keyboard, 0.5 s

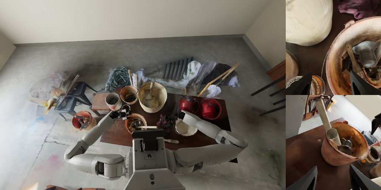R 190 1141 289, -85 45 -29, -49 -47 73, 49. L -140 1190 397, 66 70 26, 17 20 -97, 58. Camera 1450, 0 88 47, 100 0 0

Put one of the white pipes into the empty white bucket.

R> a20 r10 s8 k1 j6 z2 L> d41 f48 s61 e1 j4 z2
